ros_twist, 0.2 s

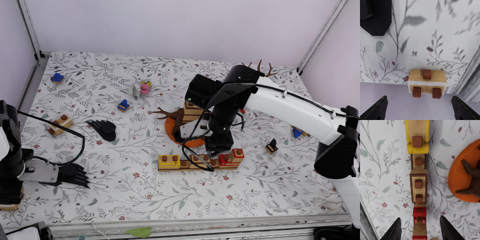R 253 -10 111, -1 -1 -100, 100 1 -1, 53. L 171 495 66, 4 23 -97, -100 -1 -5, 85. Camera -122 206 699, 62 -18 -77, -10 -98 15

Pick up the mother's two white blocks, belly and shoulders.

right_twist: {linear: {x: 0.000, y: 0.000, z: 0.000}, angular: {x: 0.00, y: 0.00, z: 0.00}}
right_gripper: {position: 0.053}
left_twist: {linear: {x: 0.002, y: 0.001, z: 0.000}, angular: {x: 0.02, y: 0.00, z: 0.00}}
left_gripper: {position: 0.085}
